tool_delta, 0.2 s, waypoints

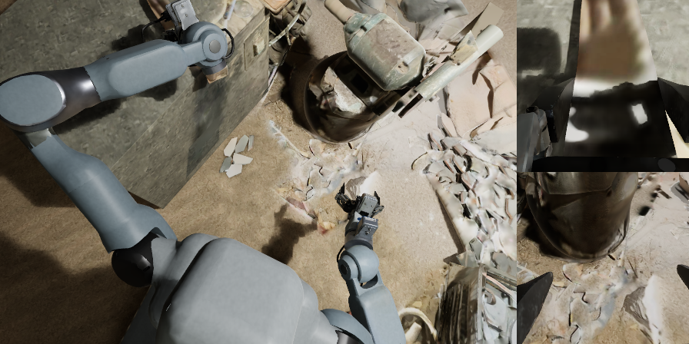R 328 1055 183, 23 57 79, 96 0 -28, 101. L -236 838 610, -41 67 62, 85 3 52, 66. Camera 1428, 0 98 22, 100 0 0

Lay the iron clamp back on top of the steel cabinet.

L511505497499502499460
